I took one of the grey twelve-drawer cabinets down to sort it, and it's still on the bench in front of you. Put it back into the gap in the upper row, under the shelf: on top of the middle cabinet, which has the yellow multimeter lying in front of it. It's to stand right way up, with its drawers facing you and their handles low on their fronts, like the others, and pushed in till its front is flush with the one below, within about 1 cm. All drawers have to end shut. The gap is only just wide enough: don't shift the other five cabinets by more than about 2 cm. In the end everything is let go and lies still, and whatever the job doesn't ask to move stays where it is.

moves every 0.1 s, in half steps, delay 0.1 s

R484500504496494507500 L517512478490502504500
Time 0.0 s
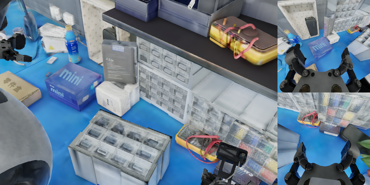C542 R563672350535560572590501456121e483665264 L399635464587527543545497411121e347655365

R467500509490486515500 L535524455480504511500
R464494512488484517500 L545526443479508512500e447472477
R467494512490484515500e557480475 L543526441479508512500e437464481
R464496512488484517500e564472466 L542534440476508515500
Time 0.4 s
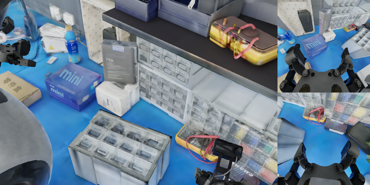C542 R556671352520568571593510465121e489663264 L406639456585538536543487411121e342652363

R466502505484482515500 L542532440477508514500
R466498508486482514500 L543528441479508512500e459468504
R466496511488484517500e558470485 L543528441477508514500e450460509
R466496511488484517500e563464478 L542530440477510514500
